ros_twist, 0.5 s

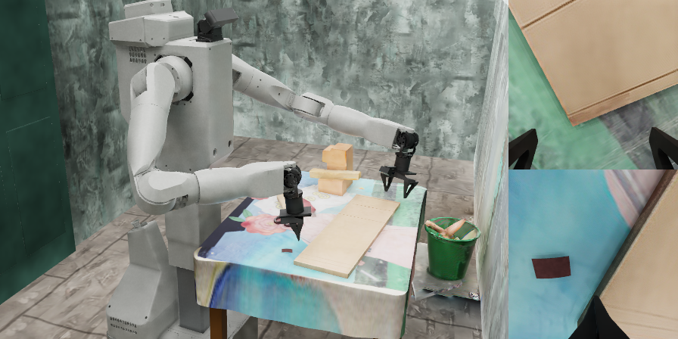R 512 -183 58, 15 0 -99, 92 36 14, 0. L 719 346 54, -9 -19 -98, -88 48 -1, 89. Base. Head 0 54. Camera 1069 -1710 883, -40 85 -34, 91 42 0

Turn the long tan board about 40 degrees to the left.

right_twist: {linear: {x: 0.001, y: -0.001, z: -0.076}, angular: {x: -0.01, y: 0.31, z: 0.11}}
right_gripper: {position: 0.000}
left_twist: {linear: {x: -0.015, y: -0.013, z: -0.079}, angular: {x: 0.00, y: 0.03, z: 0.00}}
left_gripper: {position: 0.089}
cmd_vel: {linear: {x: 0.000, y: 0.000}, angular: {z: 0.000}}
head: {pan: 0.00, tilt: 0.00}
